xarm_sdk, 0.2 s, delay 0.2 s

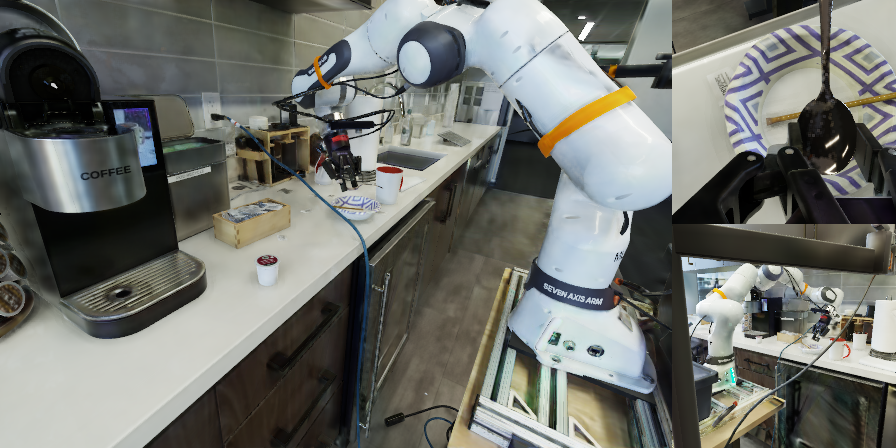R 557 -179 80, -51 18 -84, 34 94 0, 39. Camera 88 642 376, 48 -78 -41, -83 -55 6
arm.set_servo_cartesian([557.3, -178.8, 79.7, -179.9, -32.5, 160.0])
arm.set_gripper_position(374)

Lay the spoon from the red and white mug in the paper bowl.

arm.set_servo_cartesian([548.5, -174.8, 47.0, -179.8, -31.9, 160.3])
arm.set_gripper_position(2)
